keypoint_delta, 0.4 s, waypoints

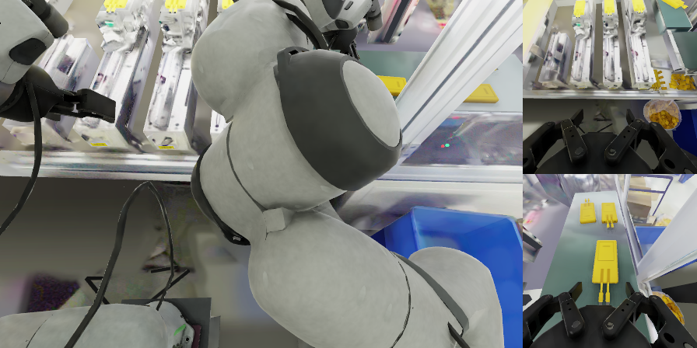R 281 468 585, 61 79 -5, -8 0 -100, 88. L -296 338 295, -2 89 46, 100 3 -1, 88. Camera 719, 2 88 48, 100 -2 0

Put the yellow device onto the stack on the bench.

R530536499499501496500501505
